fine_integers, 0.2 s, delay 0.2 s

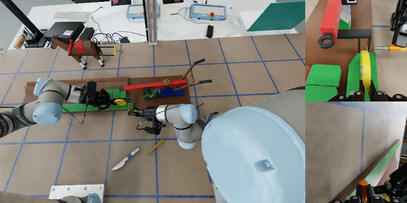R 439 124 64, 20 85 -49, -4 51 86, 12. L 504 219 62, 5 -71 -71, -100 -6 -1, 10. Camera 219 -14 696, 41 3 -91, -2 -100 -5
43900,12396,6415,1044,25515,14678,1218,50391,21927,6218,18230,-17134,7614,1045

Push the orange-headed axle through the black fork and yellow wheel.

43900,12396,6415,1043,25507,14678,23,50546,19960,5899,18123,-17250,7639,18
